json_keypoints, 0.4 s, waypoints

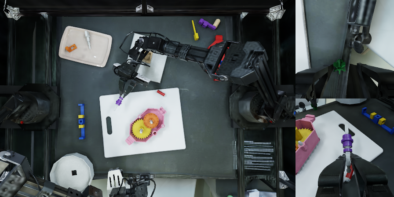R 49 87 67, -84 42 -33, 46 89 -4, 7. L -304 105 35, -3 -2 -100, -99 -15 3, 48. Camera 15 -8 701, 3 -1 -100, 0 -100 1
{"right": {"points": [150.1, 36.7, 106.8, 42.8, 75.6, 67.6, 55.0, 99.2, 66.5]}, "left": {"points": [-300.8, 107.4, 154.7, -337.3, 99.7, 35.7, -270.5, 110.0, 33.8]}}

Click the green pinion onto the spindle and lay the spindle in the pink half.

{"right": {"points": [150.2, 36.7, 106.8, 44.3, 78.5, 67.4, 53.5, 96.3, 66.6]}, "left": {"points": [-297.4, 108.2, 140.5, -310.4, 106.6, 20.6, -286.5, 110.5, 20.4]}}
